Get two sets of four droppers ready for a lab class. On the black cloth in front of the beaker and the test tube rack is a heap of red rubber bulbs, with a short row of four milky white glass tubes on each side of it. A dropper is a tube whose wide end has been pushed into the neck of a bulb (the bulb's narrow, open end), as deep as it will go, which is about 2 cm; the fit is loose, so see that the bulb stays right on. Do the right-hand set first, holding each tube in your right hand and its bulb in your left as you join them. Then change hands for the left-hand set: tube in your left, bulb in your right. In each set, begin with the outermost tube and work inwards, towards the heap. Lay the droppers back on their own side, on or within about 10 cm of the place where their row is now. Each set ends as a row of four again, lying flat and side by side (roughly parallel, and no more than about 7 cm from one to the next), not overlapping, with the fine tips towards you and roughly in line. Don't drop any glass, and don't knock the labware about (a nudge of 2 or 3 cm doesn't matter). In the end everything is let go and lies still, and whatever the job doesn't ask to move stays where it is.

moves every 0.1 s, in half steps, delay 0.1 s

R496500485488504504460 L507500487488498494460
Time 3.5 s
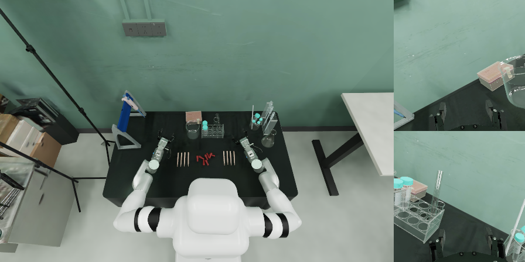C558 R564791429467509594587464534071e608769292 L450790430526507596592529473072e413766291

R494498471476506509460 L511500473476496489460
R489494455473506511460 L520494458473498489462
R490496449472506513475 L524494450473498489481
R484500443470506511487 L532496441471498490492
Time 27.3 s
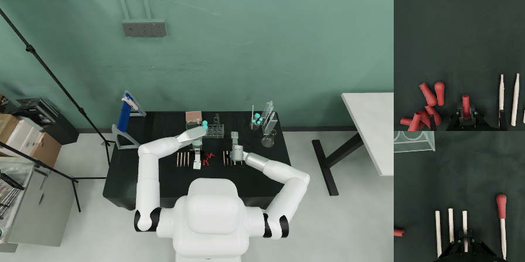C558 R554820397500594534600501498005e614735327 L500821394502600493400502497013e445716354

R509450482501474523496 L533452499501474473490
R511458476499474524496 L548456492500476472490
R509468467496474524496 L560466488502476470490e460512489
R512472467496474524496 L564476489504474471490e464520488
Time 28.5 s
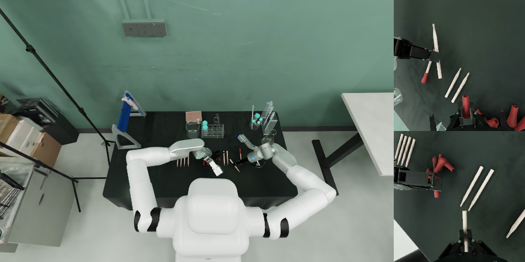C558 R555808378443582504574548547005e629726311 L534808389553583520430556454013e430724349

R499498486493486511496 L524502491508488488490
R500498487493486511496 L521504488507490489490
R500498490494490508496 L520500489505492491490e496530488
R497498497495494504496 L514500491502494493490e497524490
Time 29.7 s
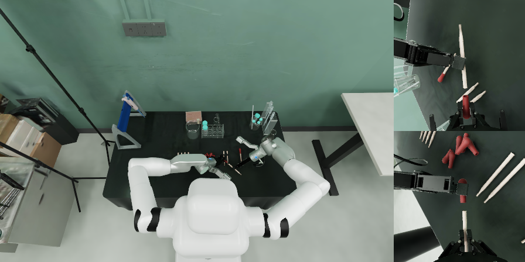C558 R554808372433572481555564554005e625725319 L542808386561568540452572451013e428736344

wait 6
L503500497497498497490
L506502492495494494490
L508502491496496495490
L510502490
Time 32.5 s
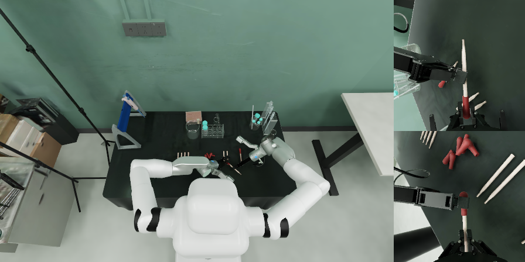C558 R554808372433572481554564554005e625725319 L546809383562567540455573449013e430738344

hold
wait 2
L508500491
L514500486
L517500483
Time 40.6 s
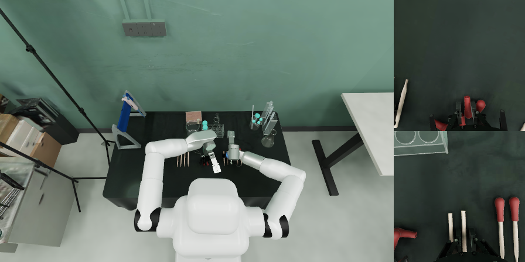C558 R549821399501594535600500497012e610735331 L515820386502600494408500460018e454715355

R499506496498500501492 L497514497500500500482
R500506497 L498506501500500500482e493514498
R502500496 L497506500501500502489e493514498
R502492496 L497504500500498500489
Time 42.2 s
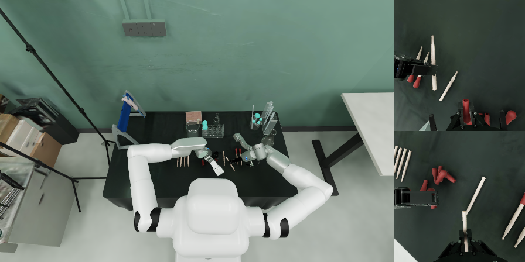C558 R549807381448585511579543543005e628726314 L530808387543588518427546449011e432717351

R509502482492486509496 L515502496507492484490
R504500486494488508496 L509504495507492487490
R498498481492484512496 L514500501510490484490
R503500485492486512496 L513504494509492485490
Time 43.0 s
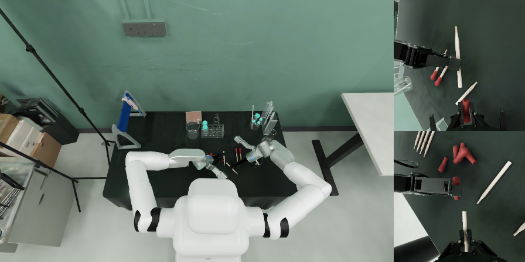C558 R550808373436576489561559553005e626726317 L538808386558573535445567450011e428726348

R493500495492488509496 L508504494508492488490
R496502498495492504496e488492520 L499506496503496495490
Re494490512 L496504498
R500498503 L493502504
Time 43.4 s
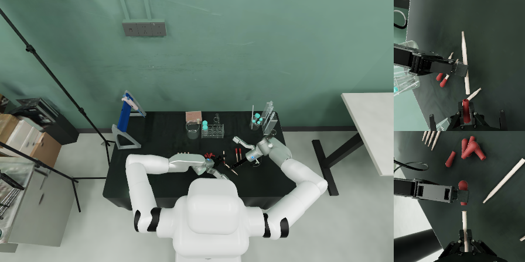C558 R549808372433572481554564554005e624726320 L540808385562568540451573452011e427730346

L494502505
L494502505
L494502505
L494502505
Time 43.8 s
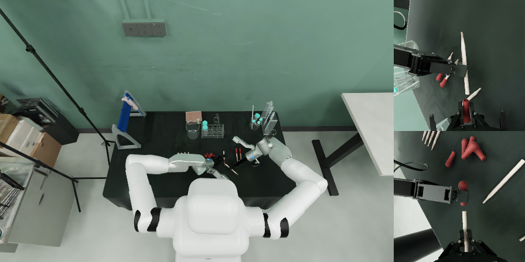C558 R549808372434572481554564554005e623725321 L540808385562568540451573452011e427730346

L497502503
hold
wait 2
L502500496496498495490
L505502491492494491490
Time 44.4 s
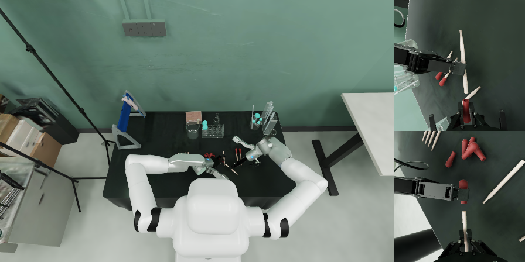C558 R549808372434572481554564554005e623725321 L539808385562568540452573451011e427730346

L508502488495496494490
L510502487
L511498488
L512498490
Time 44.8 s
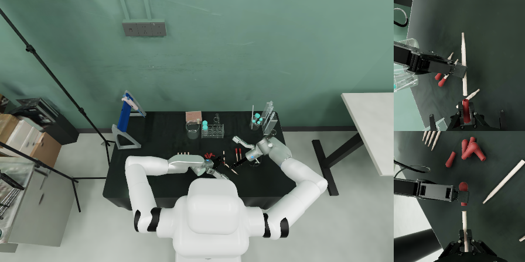C558 R549808372434572481554564554005e623725321 L539809384563567540455573448011e426732345

L511498491
L509498492
L509498492
L511496491
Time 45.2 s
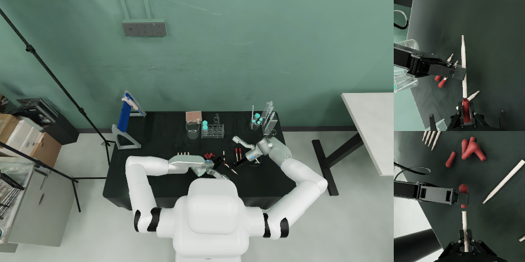C558 R549808372434572481554564554005e623725321 L540809384563567540455573448011e426732345

L511496491
L511498491
L512498490
L514498489
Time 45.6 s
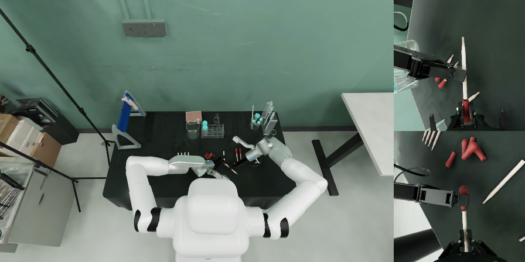C558 R549808372434572481554564554005e623725321 L541809383563567540455573448011e427732345

L514496486
L516496485
L514498489
L511498491
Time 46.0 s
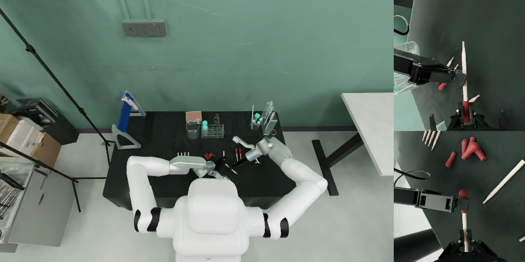C558 R549808372434572481554564554005e623725321 L542809382563567540455573448011e427733345

L508498494
L506498495
L506498495
L506498495
L506498495
L505498496
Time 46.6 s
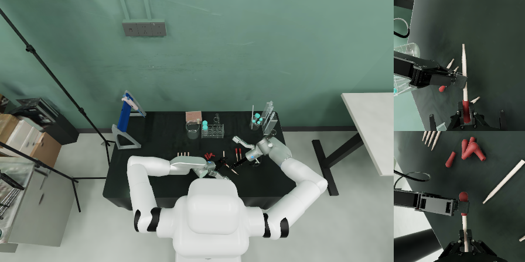C558 R549808372434572481554564554005e623725321 L542809381563567540455573448011e428733345

hold
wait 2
L509500492
L516500485
L518500480
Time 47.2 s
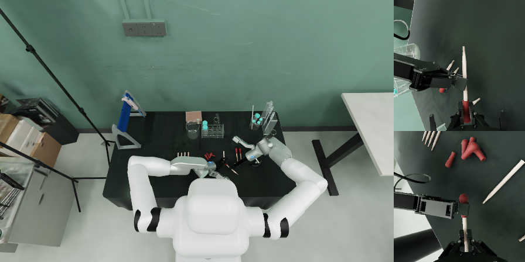C558 R549808372434572481554564554005e623725321 L543809380563567540455573448011e429733346

L517498483
L514498486
L510498490
L506498492499502498508
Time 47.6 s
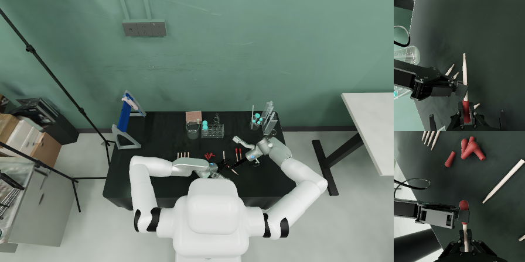C558 R549808372434572481554564554005e623725321 L545809379562567540455573448011e430734346

L505498493
L505498493
L505498493
L503498495
L505498496499500498517
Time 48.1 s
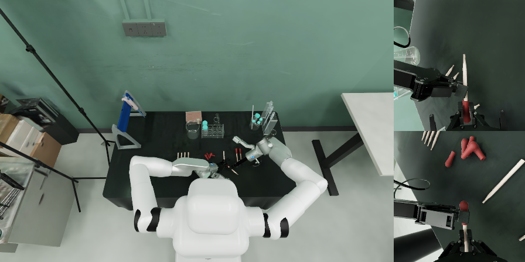C558 R549808372434572481554564554005e623725321 L545809378563567540455573448011e430734346

L505498496499500498517
L498500501500500500512
L494504508
L492504509
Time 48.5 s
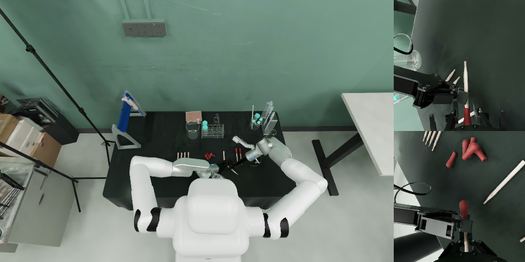C558 R549808372433572481554564554005e623725321 L547808377564566539455573448027e431734346

L494502508
L494502505
L489492496
L484482487
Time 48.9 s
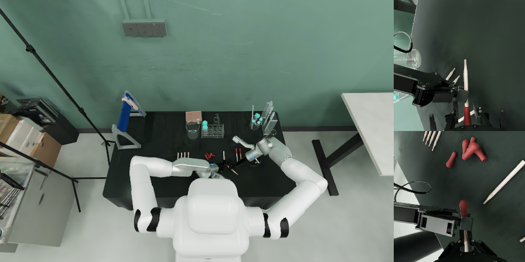C558 R549808372433572481554564554005e624725320 L546808377564566539456573448028e430734346

R509500505510514497496 L470470483490486500500
R519500510518526493496 L457466486482474500500
R523500512521532494496 L457470494479468496500
R519502520521532491496 L456482497478468495500
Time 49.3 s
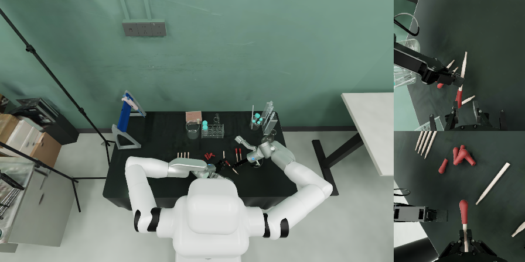C558 R551808375435576496563557553005e628725315 L539803375558570542463568437028e425733344

R516504529520530489496 L459492500479468494494
R512504534518530488496 L461496503481468492494
R511508535519530485496 L467500504481466490500
R508508535516528482496 L470502504483466488500
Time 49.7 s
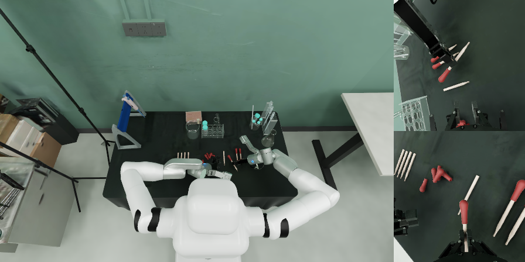C558 R554809383444580522579543544005e631725308 L531802376551574544482559421023e420737339

R506510536512528480496 L476504502484466490500
R503512539509526480496 L477504503482464491500
R498516535505526478496 L483502501484464490500
R498518535503526475496 L484502500487466490500
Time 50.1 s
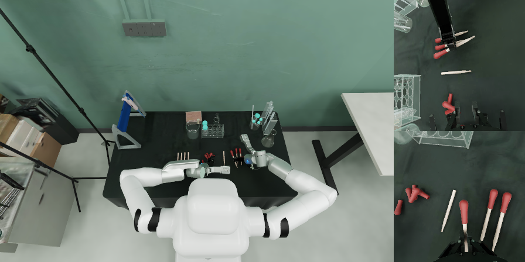C558 R558812391464585539592526528005e630727310 L525802378543576548507551414022e418745333

R494520531497524474496 L492504496486466489500
R496524529493524475496 L495502497486466489500
R495524525493526475496 L496502495486464489500
R494524518490526475496 L496502495487464490500
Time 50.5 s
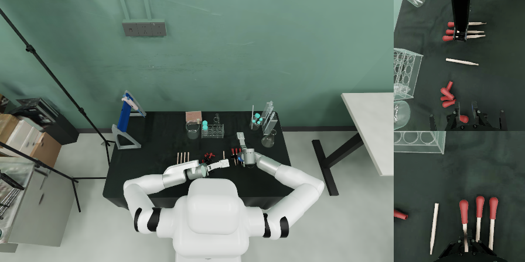C558 R559817397489591541599508509005e623731319 L521803378536578551532541415022e421755325

R491518508493514488496 L493500504489464493500
R492510506 L495500504489464493500
R501506502 L498500501488464492500
R499504498 L500502500487464493500e540534483
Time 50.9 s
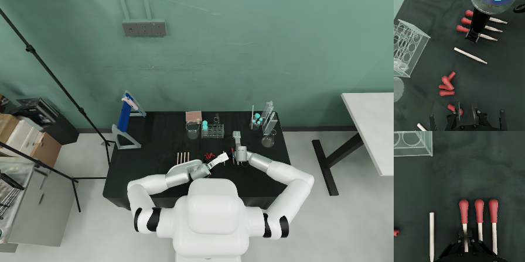C558 R558820399500593538600500500005e616734326 L518804379525581553556532424022e425758325

R499502498500500500514 L498502501487464493500e542532482
R502500499499500498512 L498502501488464492500
R502492496499500498509 L497502500487464490500
R499484493 L497504497485464491500e478368631
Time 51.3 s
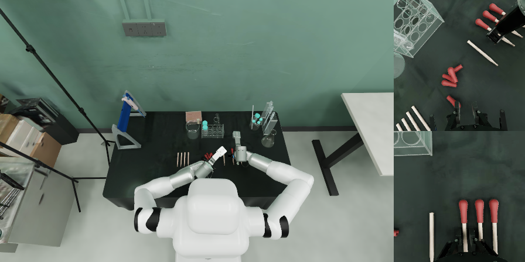C558 R558820399500593538600500500015e616734326 L517805379516585551576523439022e432761324

R491466489 L489500506488464494500e475322662
R487454487 L459498528493460504500e488336628
R464454488 L455498534495464504500e501400564
R451464488500502500500 L478498521497476500500
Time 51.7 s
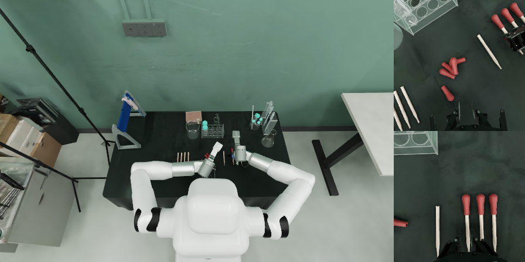C558 R556814396501593537600499500016e617732326 L515806379509589544590512459022e430741342

R446474487 L495500507495484497500
R455478493498500501500 L498502501495486497500e506474513
R475486497 L501498502497492497500e507464518
R479496499498502501500 L495500504496488495500
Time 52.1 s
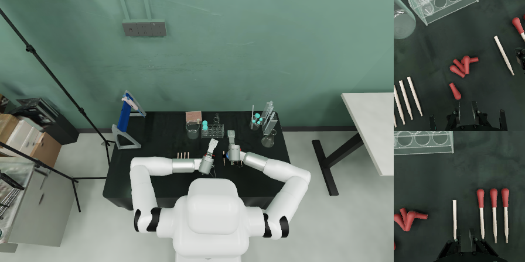C558 R547809394501593536600500499016e613732329 L512807380504591542595509470022e431735345

R482504500497502500500 L491502505493480495500
R477506498496502501500 L487504506493478495500e501482507
R489504499e487490513 L493504504496488495500e502470512
Re495486509 L492502506497492497500
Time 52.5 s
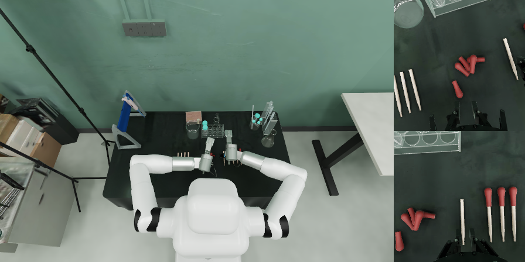C558 R543810393501594534600500497016e610733332 L511807380503592538598504482022e431732347

R503496503 L489506506496488495500
L488508507496484495500
L488510504495484497500e497488503
L488508502493484495500e498486504
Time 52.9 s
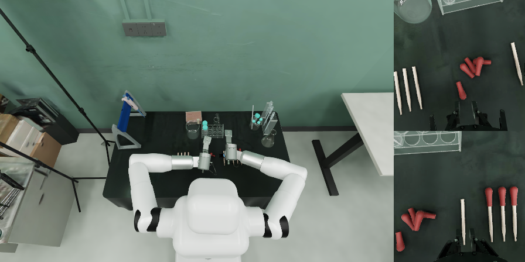C558 R543810394501594534600500497016e610731332 L509809381502593536600501490022e430730347

L492502506499492498500
L497500503
hold
hold
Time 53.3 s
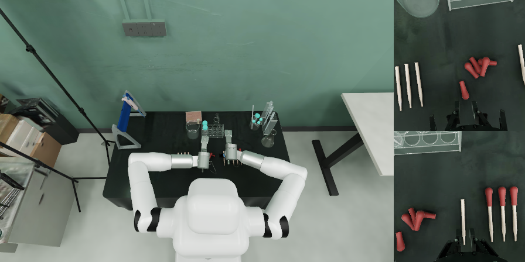C558 R543810394501594534600500497016e610731333 L507809382501594534600500495022e430729348

hold
R499514506 L502514506
R499528511 L503528513
R499538511 L504524505497500500500
R499540508499498498500 L504510499
R499538508 L507516502498500501500
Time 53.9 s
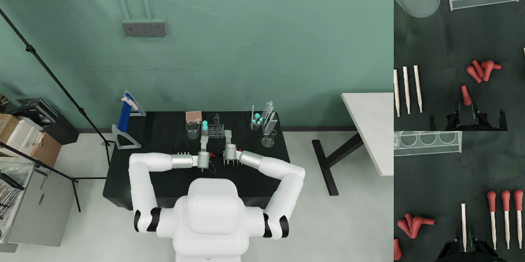C558 R543814396501594534600500497016e608733333 L507813384501594534600501496022e431730348

R499536508 L508530506
R499526506 L506538508
R500518503 L504536507
R498512501 L504528505
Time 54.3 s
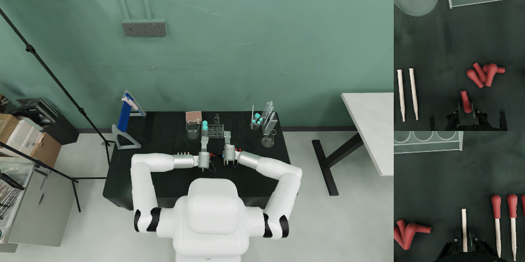C558 R543820398501594534600500498016e606735334 L507818386500594534600501496022e433732348

R500510500 L504520502
R499508498499500498484 L504512499497500500478
R500508497499500498484 L506506498497500500478
R500506497500500500492 L507504496499502498487
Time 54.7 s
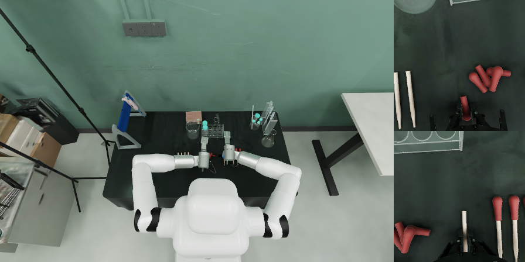C558 R543821398501594534600499497007e606735334 L507821387500594534600501497014e434733347

R500506497 L507504496499502498487
R500498497 L506496495499502498488
R502492496 L506488495
R502472490499490508496 L510468497501516504490
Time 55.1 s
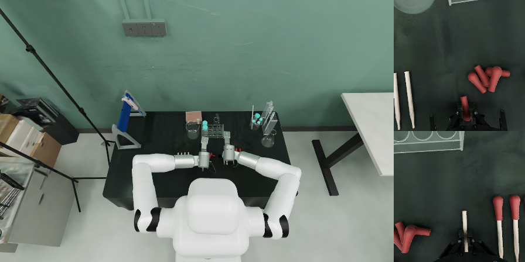C558 R543821398501594534600499497005e606735334 L507821387500594533600501496013e434732348

R503452487500482516496 L513452503503530510490
R510452484500480518496 L513462503504536512490
R508460478500478518496 L514478501503538510490
R510470474500478518496 L514488499503538510490
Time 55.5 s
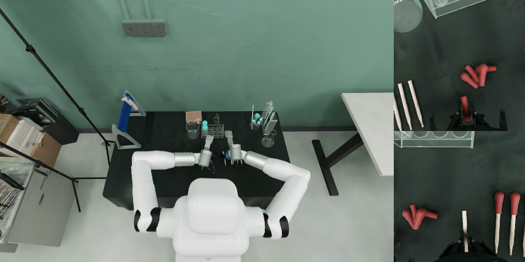C558 R543814394487594532599510510005e614731329 L509814387501594535597508476013e434727350

R510476474498480520496e543494455 L513486500504536512490
R513482474497480518496e537496457 L514488499506538511490
R510490471495480517496 L514488499506538511490
R511492473494480518496 L513490497506538511490
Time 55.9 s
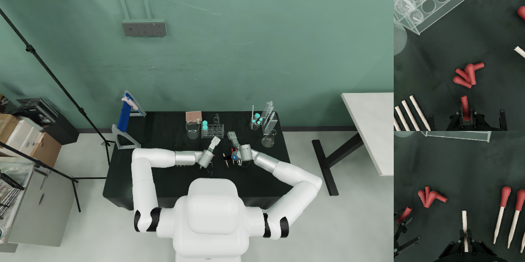C558 R543809388469591527593524526005e622729321 L511812388503593537586517452013e435723351

R508492475494480518496 L517490499508538509490
R512496480493480516496 L516492497509538508490
R509498480493480516496 L516492497509538508490
R510498481493480516496 L515494496509538508490
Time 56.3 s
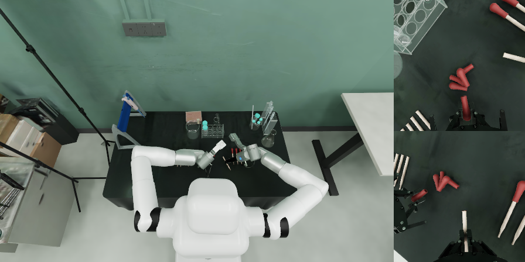C558 R543808383453587516584538539005e626728317 L513810388507591542569526432013e436719352

R509498480490480516496 L514494499509538508490
R509500480489480514496 L515496496509538508490
R509502480489480514496 L515494496511536507490
R505500481489478514496 L516496495511536507490
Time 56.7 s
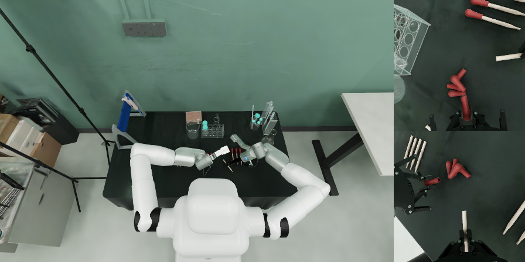C558 R544807378442581501572551548005e626727316 L516809389514588546548534419013e436715353

R505502481489478514496 L515496496509538505490
R498502481489480514496 L515496496511538504490
R493502482489480512496 L513496497511536504490
R495502491494488505496e485488525 L513500497511536504490
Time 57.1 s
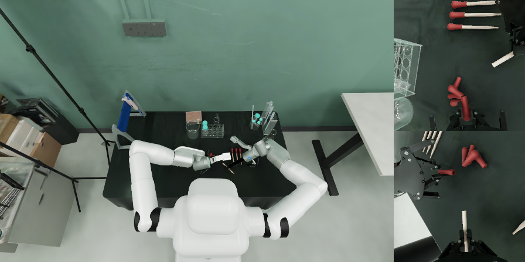C558 R544808373434574485557562553005e624727319 L519808388524585548524542413013e436710353

Re493486513 L514498499513538503490
R502500506 L515500496511538501490e493486498
R501498504 L515500496511536501490e489492496
L510502497512534498490
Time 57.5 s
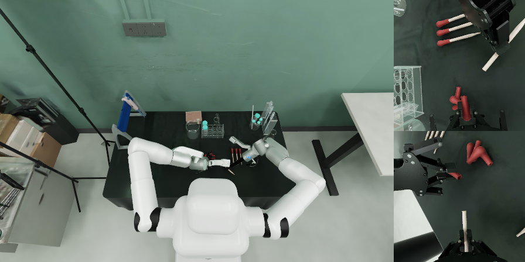C558 R544808372434572481555564554005e622726322 L522808388536580547499551414013e436705353

L507502496512536498490
L504502499512536498490
L507502502512534498490e478508495
L507502502512534498490e471518493
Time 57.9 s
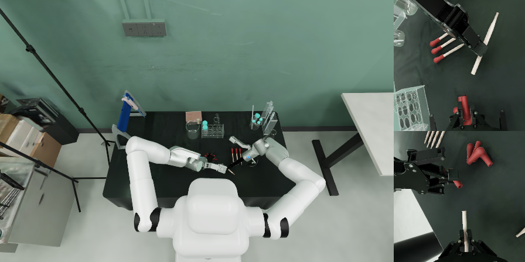C558 R544808372434573481555564554005e622726322 L525807388550576542477559422013e435703353

L508502501509532495490
Re498488507 L510502500509534495490
Re498486507 L507504502509534495490e479522494
L508504501511536494490e474534490
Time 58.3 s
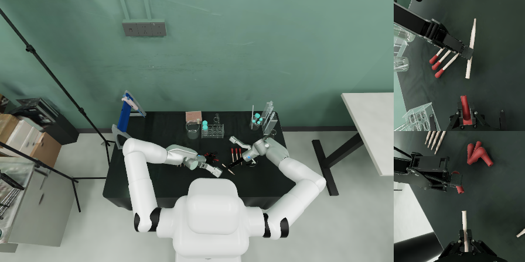C558 R544808372434572481555564554005e622725322 L528807387562571533461565435013e431705352

L508504501508532491490
L510504500505526493490
L510504500505520496490e491528495
L515504493505518496490e489534493
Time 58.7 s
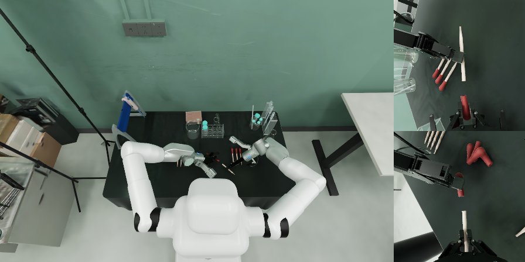C558 R544808372434573481555564554005e622724323 L530808387572566522451571449013e429709351

L513502494502514493490
L507502499500508497490
hold
L506500498
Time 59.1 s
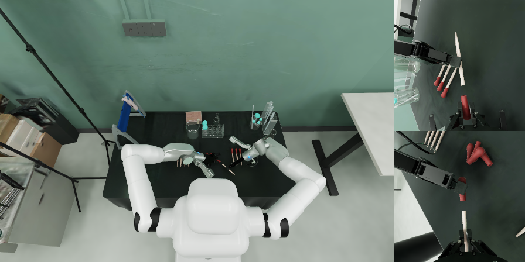C558 R544808372434573481555564554005e622724323 L532808386575564517448573455013e428713351

L505500496
L505500496
L503500497
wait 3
L503502495503504503490
L506502492507506505490
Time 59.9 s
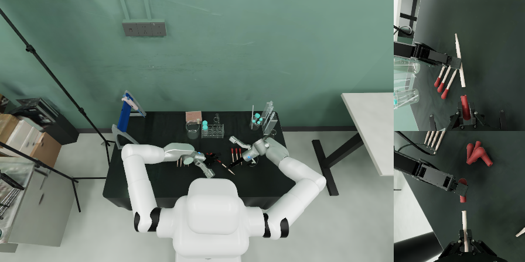C558 R544808372434573481555564554005e622724323 L533808386575564516448573455013e428713351

L508500491505504503490
L510500487e491516495
L506500492e487520493
L500500497
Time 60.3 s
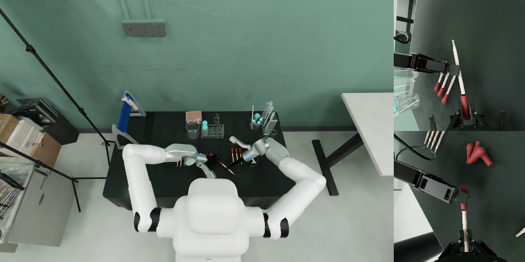C558 R544808372434573481555564554005e622724323 L535808383574565516445573459013e429713351

L497500503
L497500503
L497500500
hold
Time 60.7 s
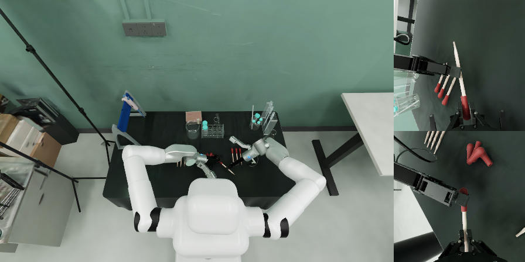C558 R544808372434573481555564554005e622724323 L535808383574565516445573458013e428715350

L499500498e491510495
L502500499e491512495
hold
L502500496
